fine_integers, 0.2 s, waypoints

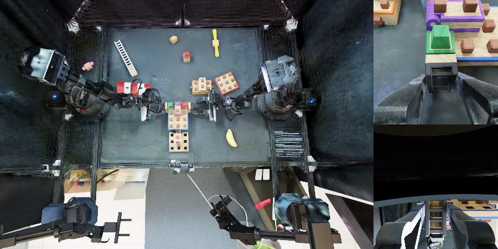R -42 -46 45, -2 97 -23, -100 0 5, 31. L -42 96 56, -1 -85 -53, -100 -3 7, 30. Camera -310 -5 1035, 19 -1 -98, -1 -100 1
-4162,-4644,4482,-13629,14191,11348,3074,-4177,9589,5630,16427,-15400,8481,3045

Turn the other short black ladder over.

-4042,-4698,4222,-13643,14118,11291,1956,-4131,9392,5248,16474,-15448,8438,1934
